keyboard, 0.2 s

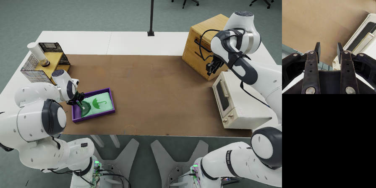R 408 670 607, 0 100 0, 87 0 49, 33. L -469 968 575, 0 100 0, 81 0 59, 19. Camera 1008, -1 83 56, 100 1 0

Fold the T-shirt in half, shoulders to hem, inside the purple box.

L> a1 s1 x19
